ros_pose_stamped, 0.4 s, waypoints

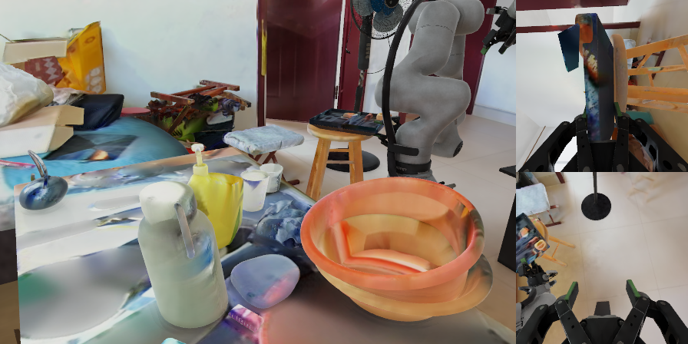R 349 -363 356, 48 0 -88, -3 -100 -1, 91. L 461 80 55, 92 40 3, 3 1 -100, 50. Camera -923 1180 564, 85 -35 -39, -37 -93 0
right_pose: {position: {x: 0.3487, y: -0.3627, z: 0.3565}, orientation: {x: -0.968, y: 0.017, z: -0.249, w: 0.003}}
right_gripper: {position: 0.0908}
left_pose: {position: {x: 0.4615, y: 0.0796, z: 0.0554}, orientation: {x: -0.582, y: 0.383, z: -0.394, w: 0.600}}
left_gripper: {position: 0.0499}

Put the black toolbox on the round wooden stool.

left_pose: {position: {x: 0.4583, y: 0.0773, z: 0.0454}, orientation: {x: -0.590, y: 0.388, z: -0.390, w: 0.591}}
left_gripper: {position: 0.0093}
